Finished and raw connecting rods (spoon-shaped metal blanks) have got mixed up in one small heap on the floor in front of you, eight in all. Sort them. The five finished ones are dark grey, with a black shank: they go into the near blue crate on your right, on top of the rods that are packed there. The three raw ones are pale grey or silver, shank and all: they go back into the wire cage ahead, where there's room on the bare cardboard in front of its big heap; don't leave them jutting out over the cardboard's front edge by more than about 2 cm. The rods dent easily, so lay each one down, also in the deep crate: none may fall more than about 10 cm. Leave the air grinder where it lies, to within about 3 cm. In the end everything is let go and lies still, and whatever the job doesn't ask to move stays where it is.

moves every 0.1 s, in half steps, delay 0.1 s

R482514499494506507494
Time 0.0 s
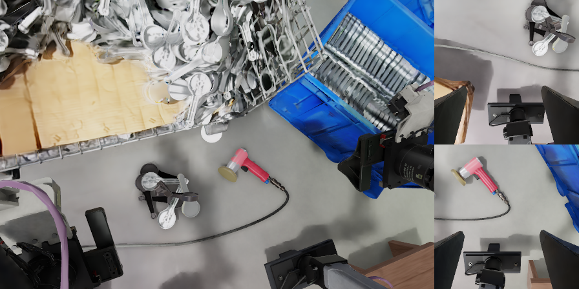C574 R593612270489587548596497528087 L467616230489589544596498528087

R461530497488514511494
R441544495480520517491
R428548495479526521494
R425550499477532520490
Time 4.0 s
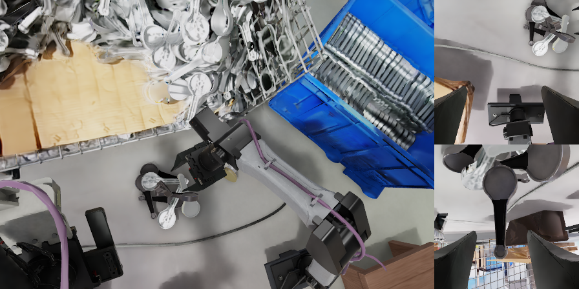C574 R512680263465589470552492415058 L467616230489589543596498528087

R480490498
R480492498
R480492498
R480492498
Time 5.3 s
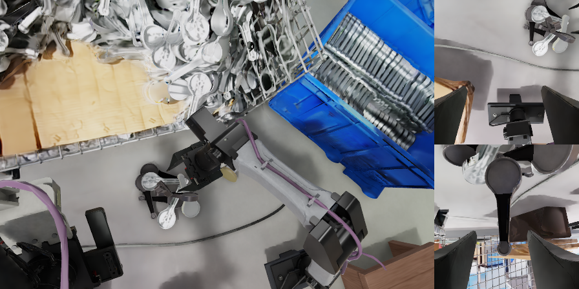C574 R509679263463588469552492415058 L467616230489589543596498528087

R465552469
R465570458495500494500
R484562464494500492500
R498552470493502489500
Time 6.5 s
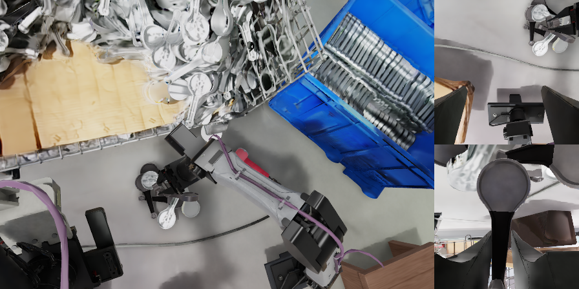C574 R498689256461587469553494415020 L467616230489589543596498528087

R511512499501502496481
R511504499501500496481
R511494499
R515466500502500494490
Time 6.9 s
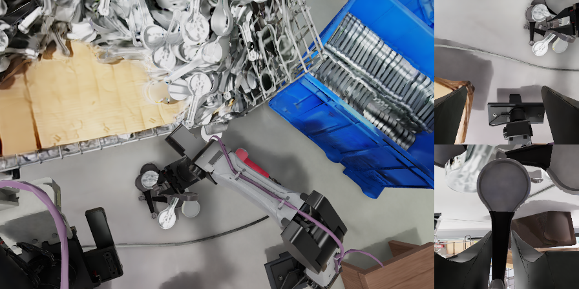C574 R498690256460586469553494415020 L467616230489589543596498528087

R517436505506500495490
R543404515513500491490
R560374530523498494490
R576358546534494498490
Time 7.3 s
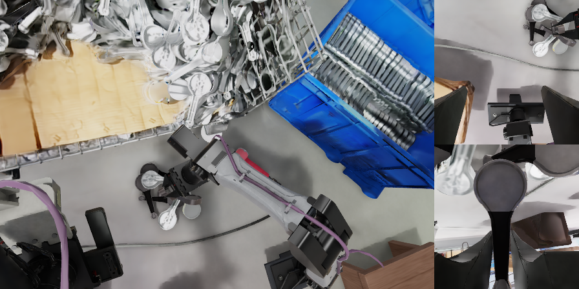C574 R503687254467588467552487416019 L467616230489589543596498528087

R585350563541492504490
R559384555535492508490
R562396550534490506490
R576398546533488502490
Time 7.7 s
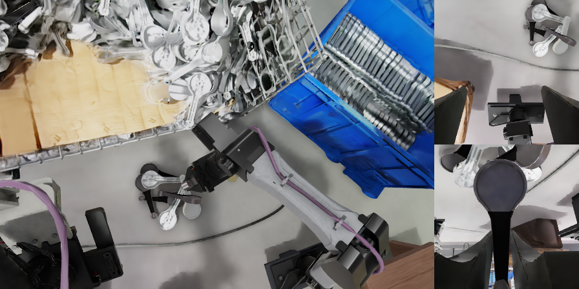C574 R518671259475594478552494415019 L467616230489589543596498528087

R568400539531488501490
R549404544533490508490
R522426532526492510490
R507444519518494510490
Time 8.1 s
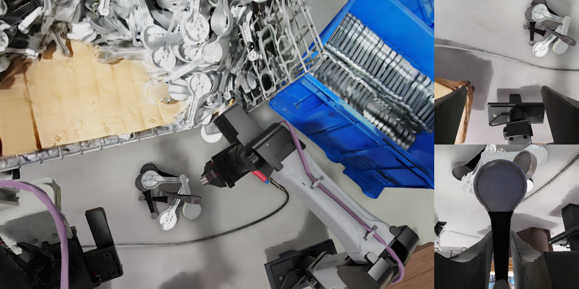C574 R528663263480597485555499417019 L467616230489589543596498528087

R500450515514496510490
R500450513512496510490
R498450512512498510490
R498450514511498512490
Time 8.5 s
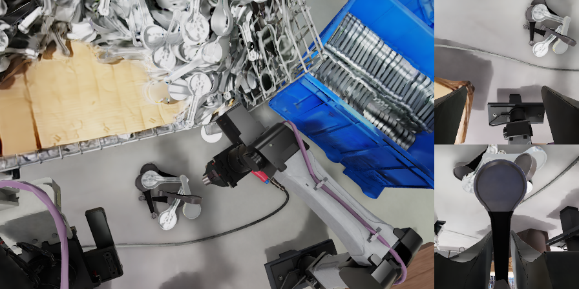C574 R529663264480597486557500418019 L467616230489589543596498528087

R496454513511498512490
R497468510508498509490
R499486504
hold
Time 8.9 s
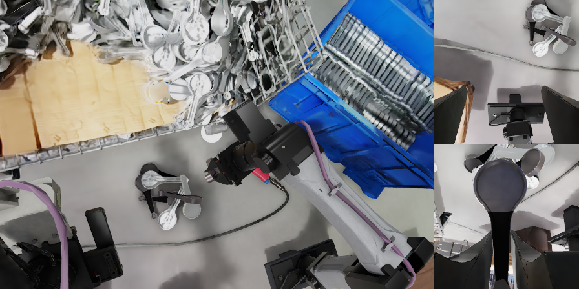C574 R529657266476597492557507418019 L467616230489589543596498528087

hold
hold
hold
R527482508506500495490
R555462519512498493490
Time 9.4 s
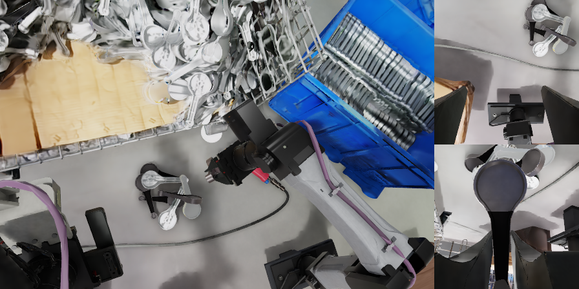C574 R529656266476597492558508419019 L467616230489589543596498528087

R584438532526496491490
R598418542536494490490
R610414545540492485490
R613420546541490483490
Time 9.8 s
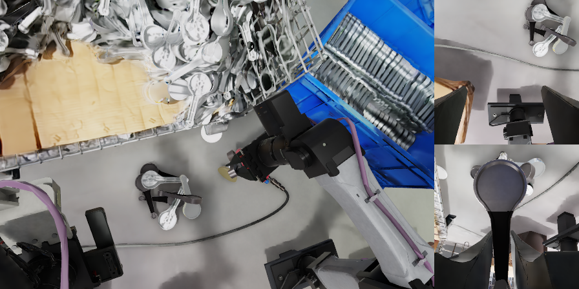C574 R540648269479598498557511419019 L467616230489589543596498528087

R602440543535490481490
R592454536529490481490
R558474524519490485490
R556478523517492486490
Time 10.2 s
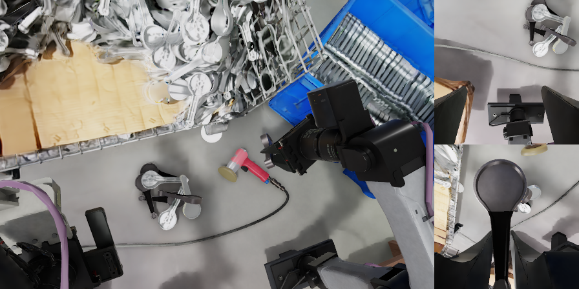C574 R558634276485597517560523423019 L467616230489589543596498528087

R563474527517492486490
R576466533519494485490
R581466537522494484490
R581468535520492483490
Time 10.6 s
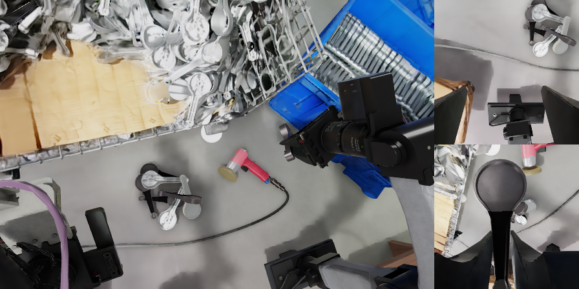C574 R568630280489596524563526427019 L467616230489589543596498528087

R581472535518492482490
R581478537516492482490
R580484539512492481490
R582490541510492480490
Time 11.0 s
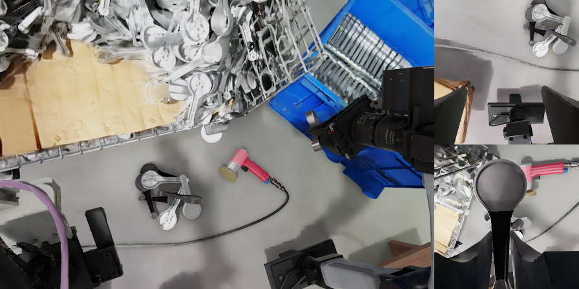C574 R581623286494594534565529430019 L467616230489589543596498528087

R580500545506494479490
R582514547502494480490
R581518549500494479490
R583520550500494479490
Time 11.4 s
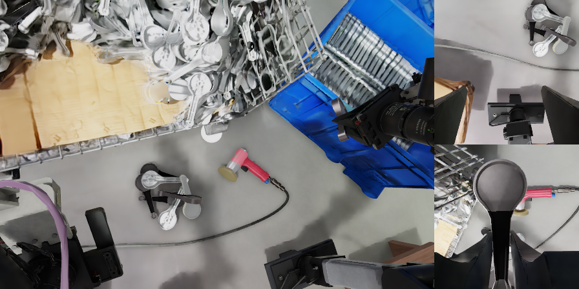C574 R594620292500592540568529433019 L467616230489589543596498528087

R583522552500494479490
R583524552500494479490
R581530556499494481490
R581532556499494481490
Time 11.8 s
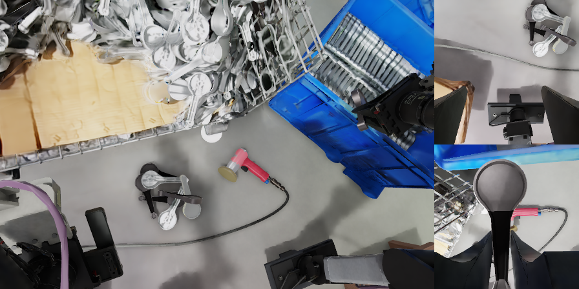C574 R607620298507591542571525434019 L467616230489589543596498528087

R582534554499494483490
R580540553497494482490
R580544553496496484490
R578546553496496484490
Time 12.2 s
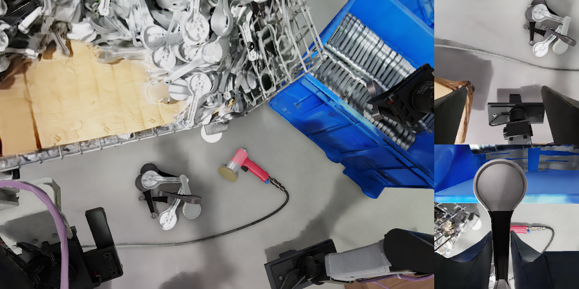C574 R619623305513589543574521436019 L467616230489589543596498528087

R579552551496496484490
R579556551496496484490
R576560548494496486490
R572568545492496485490
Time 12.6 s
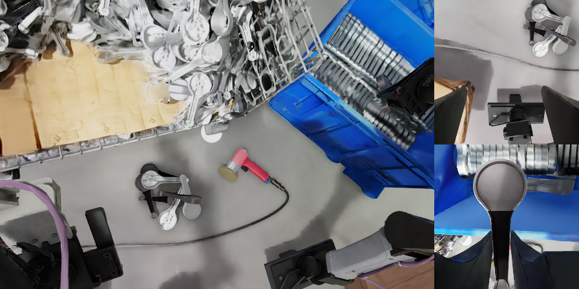C574 R631629312517588544576516437019 L467616230489589543596498528087

R568576543491496483490
R566580538491496483490
R557590532488496484490
R551604524484496485490
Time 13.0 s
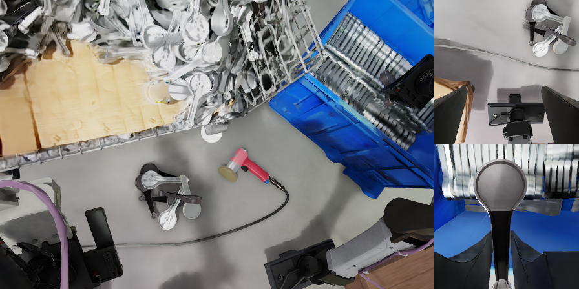C574 R641636319523586545578511439019 L467616230489589543596498528087

R545620516479498487490
R536632511478498489490
R529634507480500490490
R524630503482500490490
